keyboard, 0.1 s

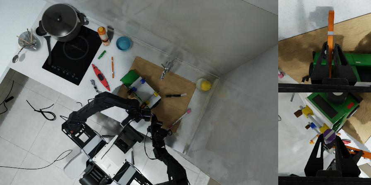R 100 1292 50, -6 53 85, -50 72 -48, 17. L -22 1340 65, 0 100 0, -69 0 72, 8. Camera 1458, 1 99 16, 100 -1 0

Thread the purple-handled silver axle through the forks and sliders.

R> a2 w2 x17 L> x8
